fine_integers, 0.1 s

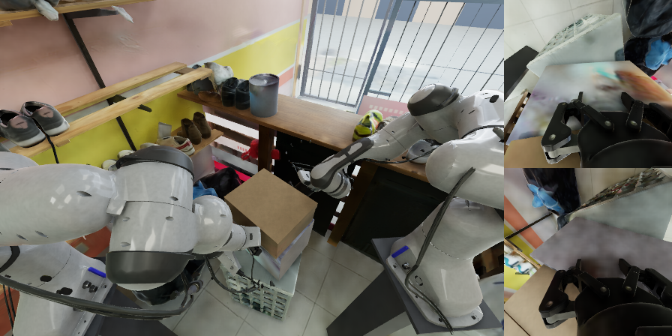R 396 -174 -235, -9 66 -75, -66 -60 -46, 88. L 223 2 -237, 40 -26 -88, 74 66 14, 88. Camera -235 0 624, 73 -3 -69, -6 -100 -2
39606,-17445,-23462,-23147,8286,4276,8840,22338,163,-23728,11201,24018,-893,8839

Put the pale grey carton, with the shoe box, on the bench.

37693,-15616,-22011,-22873,7986,4922,8835,24073,-1837,-21559,11016,23591,-1298,8878
